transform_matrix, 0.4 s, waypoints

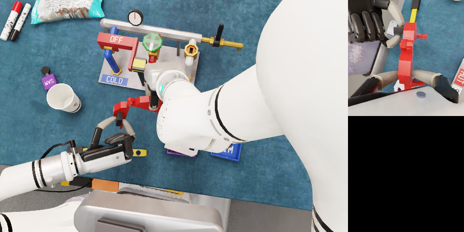R 278 31 187, -53 25 -81, 83 33 -45, 17, tips -4 76 124, -2 118 130, -9 86 77, -27 85 72, -46 91 69. L 232 101 172, 99 -2 -12, -6 -94 -35, 11, tips -2 78 132, 0 115 139, 10 86 85, 28 87 81, 46 93 78. Camera 127 -52 755, 22 4 -97, 15 -99 -1
right matrix: -0.149 0.833 -0.533 0.278 0.911 0.326 0.254 0.031 0.385 -0.447 -0.807 0.187; gripper: 0.017; thumb: -0.004 0.076 0.124; index: -0.002 0.118 0.130; middle: -0.009 0.086 0.077; ring: -0.027 0.085 0.072; little: -0.046 0.091 0.069
left matrix: 0.105 -0.064 0.992 0.232 -0.352 -0.936 -0.023 0.101 0.930 -0.347 -0.121 0.172; gripper: 0.011; thumb: -0.002 0.078 0.132; index: 0.000 0.115 0.139; middle: 0.010 0.086 0.085; ring: 0.028 0.087 0.081; little: 0.046 0.093 0.078

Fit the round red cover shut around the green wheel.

right matrix: -0.149 0.833 -0.533 0.278 0.911 0.325 0.254 0.030 0.385 -0.447 -0.807 0.187; gripper: 0.040; thumb: -0.004 0.070 0.126; index: -0.002 0.125 0.132
left matrix: 0.106 -0.063 0.992 0.232 -0.352 -0.936 -0.022 0.101 0.930 -0.347 -0.122 0.172; gripper: 0.000; thumb: -0.002 0.077 0.132; index: 0.000 0.115 0.138
